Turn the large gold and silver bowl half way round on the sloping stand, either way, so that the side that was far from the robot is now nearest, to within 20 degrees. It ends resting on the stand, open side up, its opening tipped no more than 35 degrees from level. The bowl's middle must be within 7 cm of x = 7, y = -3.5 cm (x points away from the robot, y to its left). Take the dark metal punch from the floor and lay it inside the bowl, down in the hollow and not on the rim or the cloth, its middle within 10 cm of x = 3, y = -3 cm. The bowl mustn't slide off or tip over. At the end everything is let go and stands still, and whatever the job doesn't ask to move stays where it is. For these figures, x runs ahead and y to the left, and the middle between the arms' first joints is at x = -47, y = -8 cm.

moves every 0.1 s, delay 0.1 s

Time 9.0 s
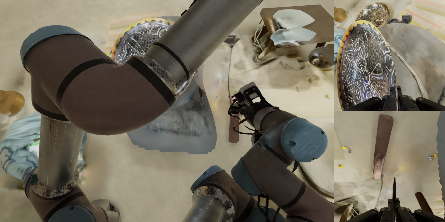C562 R567638328503572569400502502005 L514607380455589496557532576004

R498499499 L505517504500505502497
L503513505
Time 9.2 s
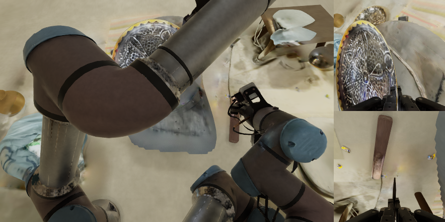C562 R566638328503572570400502502005 L515609380453588498559533573004

L502510504
L501507503
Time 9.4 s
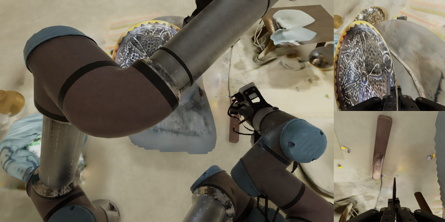C562 R566638328502572570400501502005 L515610381453588499560534572004

L501505502
L500504502
